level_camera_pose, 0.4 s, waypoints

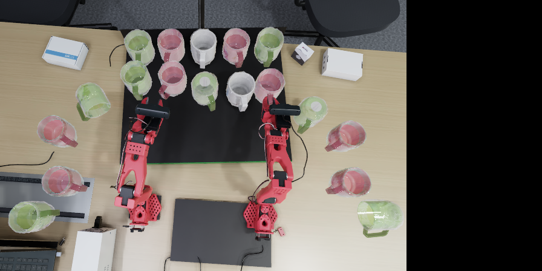R 217 811 335, 8 45 89, 100 1 -9, 17. L -144 737 298, 15 53 84, 98 1 -18, 35. Camera 919, 0 97 25, 100 0 0
R554703334508545589600501491017 L464684324515553584598501482035

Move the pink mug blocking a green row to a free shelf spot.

R553692332508548588600501491000 L463684324515553584598501482036
